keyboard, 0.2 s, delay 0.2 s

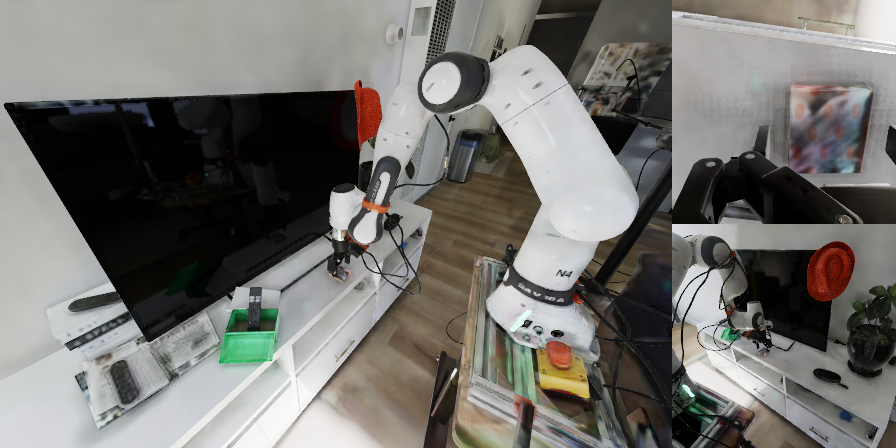R 39 651 710, 1 100 1, -55 1 -84, 85. Camera 678, 2 53 85, 100 -3 0

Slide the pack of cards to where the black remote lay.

> f3 x1
